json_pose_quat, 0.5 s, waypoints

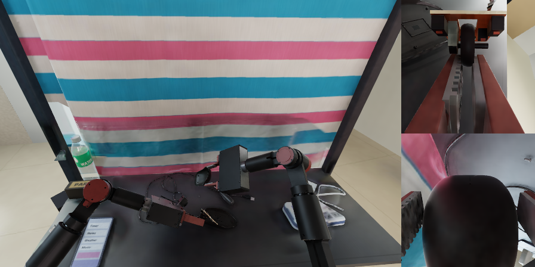R 611 -30 93, 41 66 -63, -87 7 -49, 60. L 453 6 59, -4 -91 -41, -71 -26 65, 6. Base. Camera 100 0 591, 85 0 -53, 0 -100 0
{"right": {"position": [0.611, -0.030, 0.093], "rotation": [0.422, -0.679, 0.597, 0.070], "gripper": 0.060}, "left": {"position": [0.453, 0.006, 0.059], "rotation": [0.509, 0.768, -0.336, 0.195], "gripper": 0.006}, "base": [0.000, 0.000, 0.000]}

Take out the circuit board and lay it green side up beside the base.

{"right": {"position": [0.624, -0.004, 0.086], "rotation": [0.404, -0.580, 0.695, 0.133], "gripper": 0.056}, "left": {"position": [0.451, 0.008, 0.055], "rotation": [0.468, 0.688, -0.474, 0.287], "gripper": 0.001}}
